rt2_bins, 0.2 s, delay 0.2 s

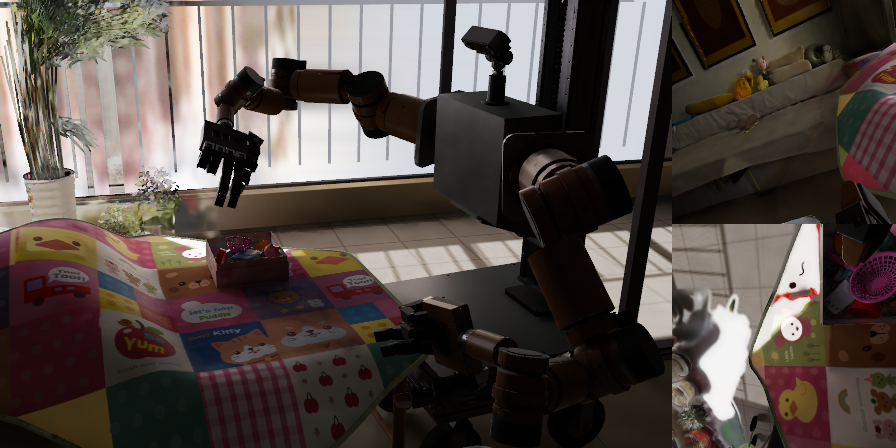R 554 -317 226, 11 -17 -98, -74 -67 3, 145, tips -93 -48 166, -178 -202 122, -154 -226 118, -37 -90 42, -19 -109 34. L 429 512 100, 91 2 -40, 16 -94 31, 151, tips -95 46 167, -184 208 114, -159 232 111, -37 91 42, -19 109 34. Camera 942 1615 843, -32 -88 -34, -94 34 0

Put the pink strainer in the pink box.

1 128 128 128 128 128 128 10 128 128 128 128 128 128 128 128 128 128 128 128 128 128 128 128 128 128 128 128 128 0 128 128 128 128 128 128 128 128 128 128 128 128 128 128 128
